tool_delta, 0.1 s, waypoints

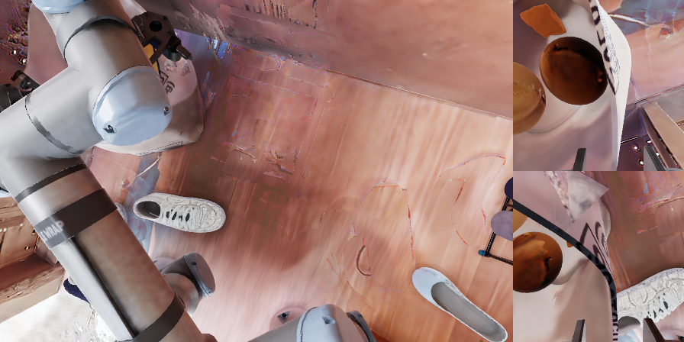R -282 564 93, -21 94 -27, 77 -1 -63, 48. L -518 579 101, -8 100 6, -62 0 -78, 48. Camera 899, -12 99 -4, 99 12 0

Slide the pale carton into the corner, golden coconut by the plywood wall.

R452564456500500500501 L552543438501500500501
